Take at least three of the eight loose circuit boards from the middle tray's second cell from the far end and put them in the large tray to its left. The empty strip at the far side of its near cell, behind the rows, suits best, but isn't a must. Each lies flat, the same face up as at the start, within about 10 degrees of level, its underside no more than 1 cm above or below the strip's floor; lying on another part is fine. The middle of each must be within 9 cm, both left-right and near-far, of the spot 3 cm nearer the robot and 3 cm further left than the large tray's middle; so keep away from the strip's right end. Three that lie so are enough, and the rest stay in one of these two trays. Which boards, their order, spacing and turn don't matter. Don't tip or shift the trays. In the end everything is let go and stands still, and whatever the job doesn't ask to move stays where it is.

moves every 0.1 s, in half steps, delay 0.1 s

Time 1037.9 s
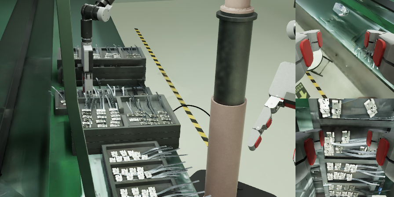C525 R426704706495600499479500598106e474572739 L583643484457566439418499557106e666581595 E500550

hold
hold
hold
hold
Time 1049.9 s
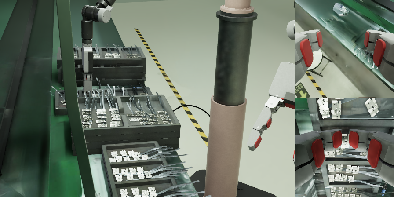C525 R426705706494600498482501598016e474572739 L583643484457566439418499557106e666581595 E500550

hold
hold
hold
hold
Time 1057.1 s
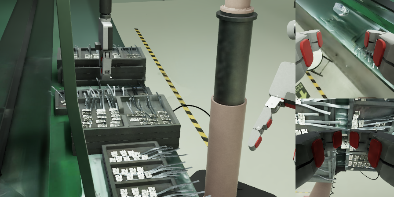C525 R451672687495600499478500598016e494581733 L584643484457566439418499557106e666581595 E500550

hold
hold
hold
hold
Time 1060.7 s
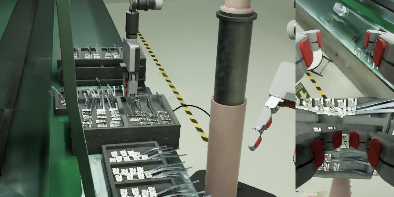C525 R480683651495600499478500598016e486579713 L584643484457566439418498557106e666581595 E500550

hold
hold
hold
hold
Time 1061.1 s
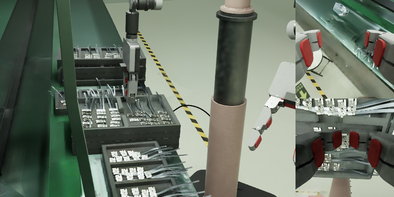C525 R480683651495600499478500598016e486579713 L584643484457566439418498557106e666581595 E500550

hold
hold
hold
hold
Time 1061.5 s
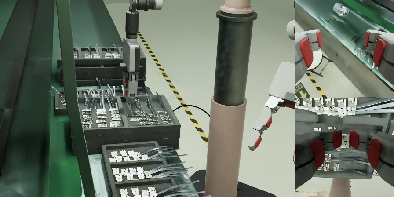C525 R480683651495600499478500598016e486579713 L584643484457566439418498557106e666581595 E500550

hold
hold
hold
hold
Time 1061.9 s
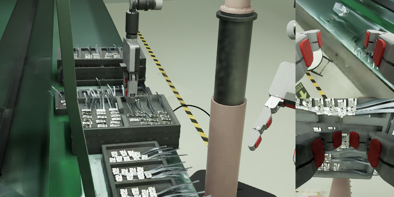C525 R480683651495600499478500598016e486579713 L584643484457566439418498557106e666581595 E500550

hold
hold
hold
hold
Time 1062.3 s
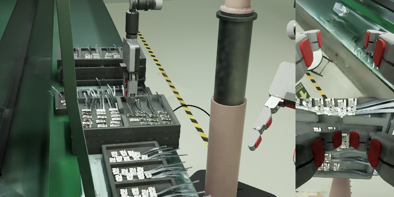C525 R480683651495600499478500598016e486579713 L584643484457566439418498557106e666581595 E500550

hold
hold
hold
hold
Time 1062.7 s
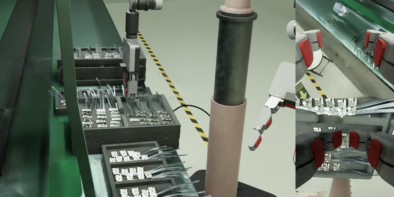C525 R480683651495600499478500598016e486579713 L584643484457566439418498557106e666581595 E500550

hold
hold
hold
hold
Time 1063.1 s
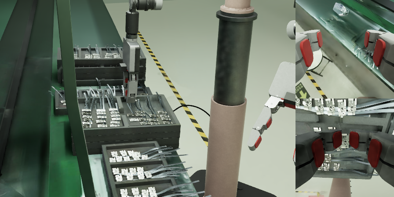C525 R480683651495600499478500598016e486579713 L584643484457566439418498557106e666581595 E500550

hold
hold
hold
hold
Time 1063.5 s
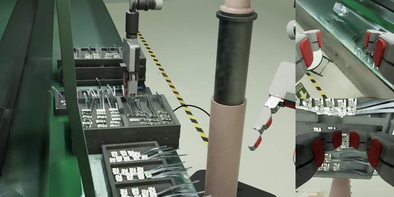C525 R480683651495600499478500598016e486579713 L584643484457566439418498557106e666581595 E500550

hold
hold
hold
hold
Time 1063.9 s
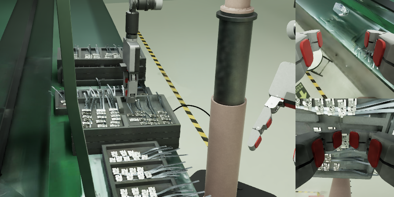C525 R480683651495600499478500598016e486579713 L584643484457566439418498557106e666581595 E500550

hold
hold
hold
hold
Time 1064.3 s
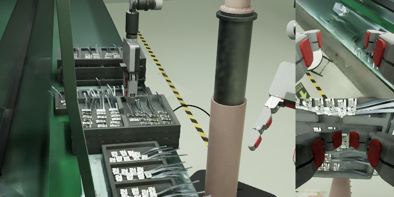C525 R480683651495600499478500598016e486579713 L584643484457566439418498557106e666581595 E500550

R496512501503502500500
R493522500
R493516497
R497518500
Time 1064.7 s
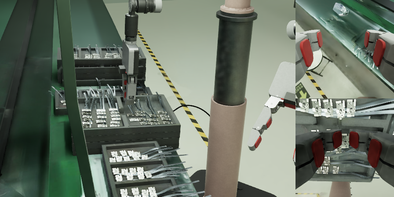C525 R478686651494600500479499598016e486579711 L584643484457566439418498557106e666581595 E500550

R500526500
R500528503
R500526503
R500520500
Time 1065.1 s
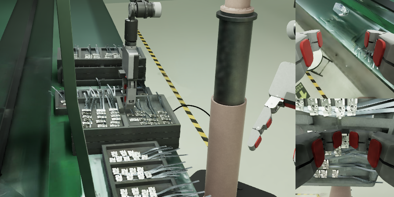C525 R479691651495600500479499598016e487579711 L584643484457566439418498557106e666581595 E500550

R500516500
R500512500
R500508500
hold
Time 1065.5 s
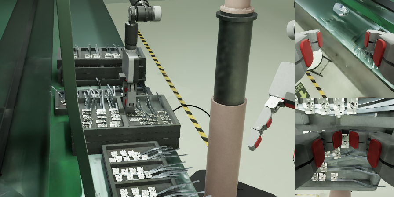C525 R479694651495600500479499598016e487579711 L584643484457566439418498557106e666581595 E500550

hold
R500500500500500500517
R500500500500500500517
R500500500500500500505
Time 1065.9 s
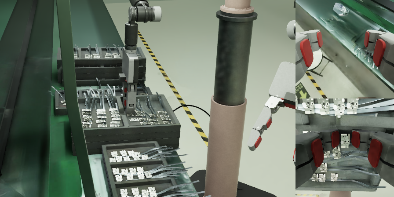C525 R479694651495600500479499598031e487579710 L584643484457566439418498557106e666581595 E500550

R500498500
R500486500
R500476500
R499474498
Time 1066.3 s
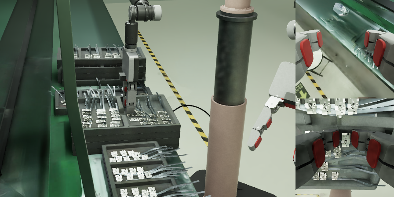C525 R479692651495600500479499598032e487579710 L584643484457566439418498557106e666581595 E500550

R500474500
R500482500
R500482500500500500540
R500474500500500500540
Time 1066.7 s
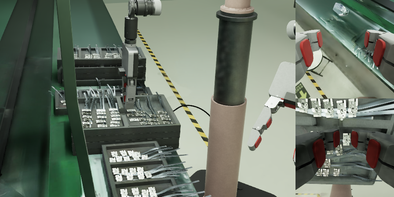C525 R478687650494600500479499598045e487579711 L584643484457566439418498557106e666581595 E500550

R499472498500500500540
R499472498500500500534
R500472500500500500517
R500478500
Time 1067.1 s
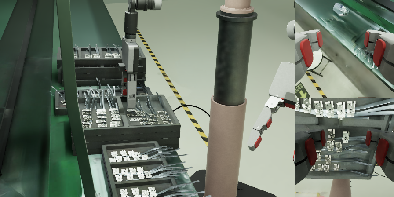C525 R479682651495600500479499598104e486579711 L584643484457566439418498557106e666581595 E500550

R499478498
R499474498
R500472497
R502472499
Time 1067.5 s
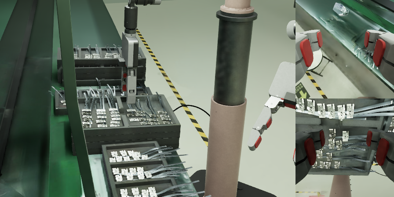C525 R479677651495600500479499598106e486579711 L584643484457566439418498557106e666581595 E500550

R500472500
R499478498
R499490498
R500498500
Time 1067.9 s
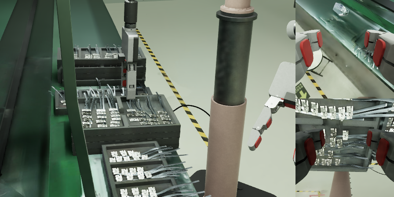C525 R479672651495600500479499598106e485578710 L584643484457566439418498557106e666581595 E500550

hold
hold
hold
hold
